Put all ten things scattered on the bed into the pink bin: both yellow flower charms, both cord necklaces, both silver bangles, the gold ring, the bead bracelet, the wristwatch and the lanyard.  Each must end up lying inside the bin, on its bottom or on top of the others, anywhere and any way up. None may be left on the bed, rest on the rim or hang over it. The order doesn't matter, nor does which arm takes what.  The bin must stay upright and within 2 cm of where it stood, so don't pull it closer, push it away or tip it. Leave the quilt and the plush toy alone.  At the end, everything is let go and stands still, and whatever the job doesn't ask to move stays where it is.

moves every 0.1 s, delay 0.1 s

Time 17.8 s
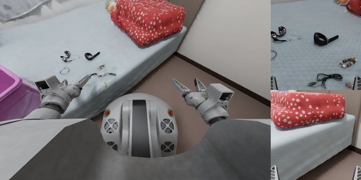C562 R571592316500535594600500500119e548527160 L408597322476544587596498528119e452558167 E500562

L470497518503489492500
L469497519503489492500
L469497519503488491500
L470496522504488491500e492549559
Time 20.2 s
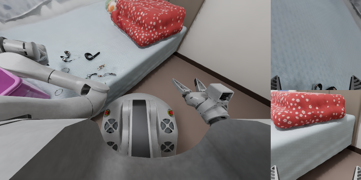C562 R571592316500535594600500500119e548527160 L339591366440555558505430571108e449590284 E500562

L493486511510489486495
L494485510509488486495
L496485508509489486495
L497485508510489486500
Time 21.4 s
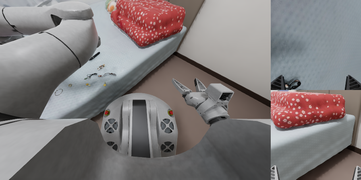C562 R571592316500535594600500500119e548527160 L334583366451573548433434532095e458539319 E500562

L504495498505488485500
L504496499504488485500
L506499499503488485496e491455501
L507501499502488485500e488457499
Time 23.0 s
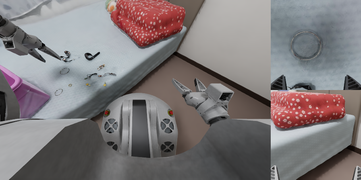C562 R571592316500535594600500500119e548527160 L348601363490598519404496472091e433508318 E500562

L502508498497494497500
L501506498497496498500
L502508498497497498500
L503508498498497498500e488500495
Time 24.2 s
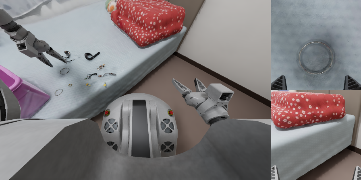C562 R571592316500535594600500500119e548527160 L352608362496599510408500462091e422511315 E500562

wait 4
L502503494
L505507488
L508513492
L507515496e501489498
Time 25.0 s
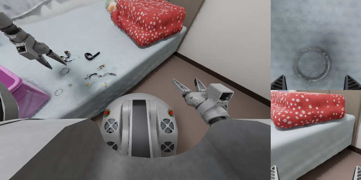C562 R571592316500535594600500500119e548527160 L352611358495599509408499461091e424508315 E500562

L505514497500500499500e497492497
L501510498
L500510499
L501510500
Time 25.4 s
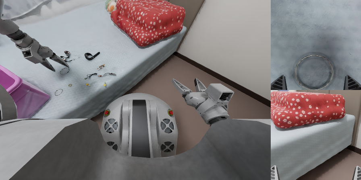C562 R571592316500535594600500500119e548527160 L353615357496600509408500461091e424506315 E500562

L501509501
L501508501
L502507501
L502505501e497497498
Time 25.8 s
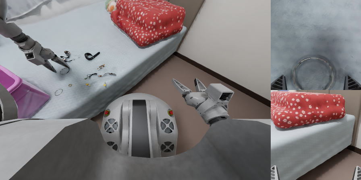C562 R571592316500535594600500500119e548527160 L353618357496600509408500461091e423507315 E500562

L502505501500500500491e497497498
L499503500500500500491
L501503500500500500493
L502504499
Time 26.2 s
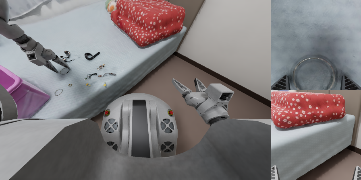C562 R571592316500535594600500500119e548527160 L353620357495599509408499461081e422507315 E500562

L502503500500500500495
L502501502
L503501502500500499484
L503501502500500499486
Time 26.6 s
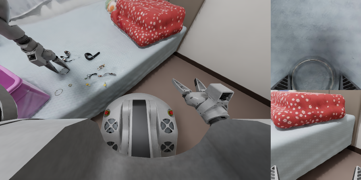C562 R571592316500535594600500500119e548527160 L353620357495599509408499461071e423507315 E500562

L503502500500500499495
L502501500
L502501500
L502501500
L502501500500500500507
L502501500
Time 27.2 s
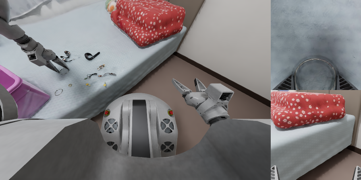C562 R571592316500535594600500500119e548527160 L353620357495599509408499461065e422507315 E500562

hold
hold
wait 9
L501495500
L502489500
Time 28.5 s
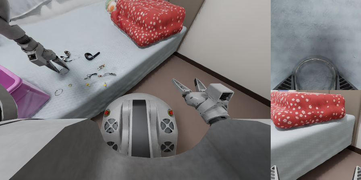C562 R571592316500534594600500500119e548527160 L353620357495599509408499461065e423506315 E500562

L501474499
L499463498
L496454490504498504500
L494450480507497507500
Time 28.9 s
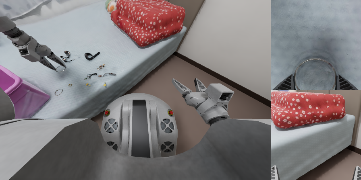C562 R571592316500535594600500500119e548527160 L353610355494599509408498460063e425499313 E500562

L495444479509496509500
L494443481509496509500
L493443479509496509500
L500500500500500500500
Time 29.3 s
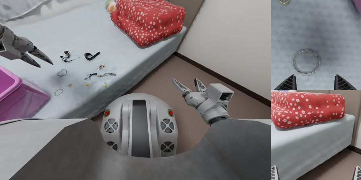C562 R571592316500535594600500500119e548527160 L350591344482597517411492454060e433475305 E500562

L500500500500500500500
L497498491
L497489496
L499496502
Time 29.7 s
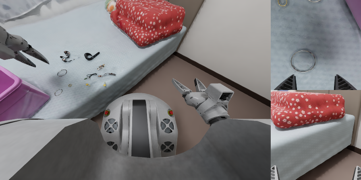C562 R571592316500535594600500500119e548527160 L350589342481596518412491453060e435471302 E500562

L498498501
L498498501
hold
hold
hold
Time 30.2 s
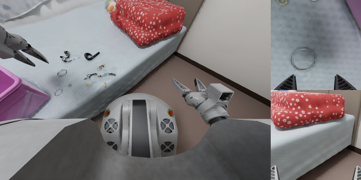C562 R571592316500535594600500500119e548527160 L349589343480596518412491453060e435471302 E500562

hold
L500508506498500498531
L499516512497501496531
L500525516496502493516
L499527514495502493500
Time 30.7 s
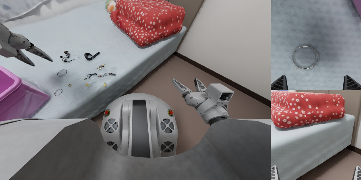C562 R571592316500535594600500500119e548527160 L349592347484597517411493455089e432476305 E500562

L498521508496501496500
L499518505496500497500
L500517507497501497500
L500516506497501497500
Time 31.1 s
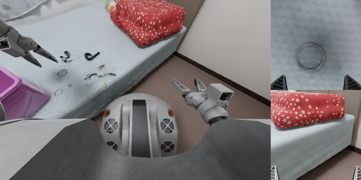C562 R571592316500535594600500500119e548527160 L348599353490599513410497456090e426489310 E500562

L500514504498501497500
L500511503
L500509501498500498500
L501507502
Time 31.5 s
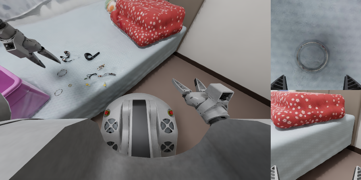C562 R571592316500535594600500500119e548527160 L348603355493599511410498457090e422497312 E500562

L500508501e493507499
L501507501e494504498
L499504500500500499500
L500504500
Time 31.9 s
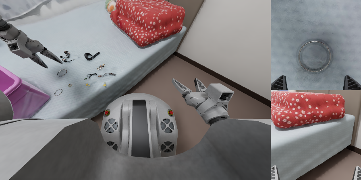C562 R571592316500535594600500500119e548527160 L348605357494599510410499457090e420501312 E500562

L501504500
L501503500
L501502499
L502501499
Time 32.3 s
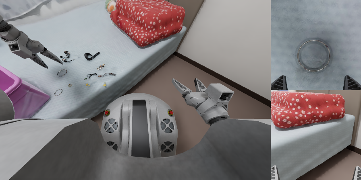C562 R571592316500535594600500500119e548527160 L348606357494599510409499458090e419503312 E500562

L502501499
L502501499
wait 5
L503505493
L506509487499500500500
